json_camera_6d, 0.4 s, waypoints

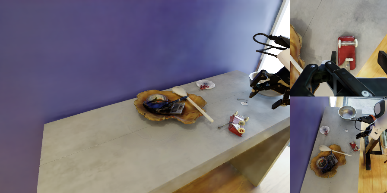R 397 15 519, -9 57 82, 82 51 -26, 70. Camera 436, -2 -84 -54
{"arm": {"position": [0.397, 0.015, 0.519], "rotation": [0.562, -0.651, 0.510, 0.823, 0.506, -0.261], "gripper": 0.070}}

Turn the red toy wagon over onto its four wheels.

{"arm": {"position": [0.382, 0.037, 0.542], "rotation": [0.552, -0.641, 0.533, 0.828, 0.498, -0.259], "gripper": 0.070}}
